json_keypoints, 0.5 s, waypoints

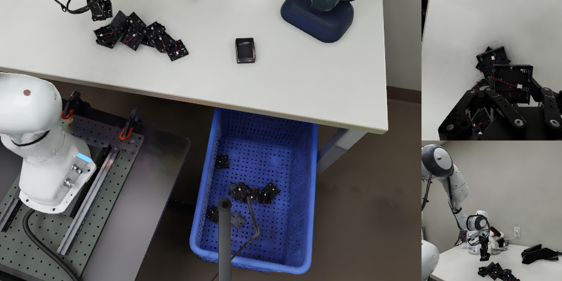R 459 71 101, 0 0 -100, 89 46 0, 58. Camera -152 -481 831, 37 12 -92, 30 -95 0
{"arm": {"points": [459.5, 71.2, 220.6, 424.3, 53.1, 100.7, 493.7, 89.5, 100.5]}}

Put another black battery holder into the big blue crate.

{"arm": {"points": [478.1, -96.3, 223.2, 458.1, -98.7, 103.4, 495.1, -88.8, 103.2]}}
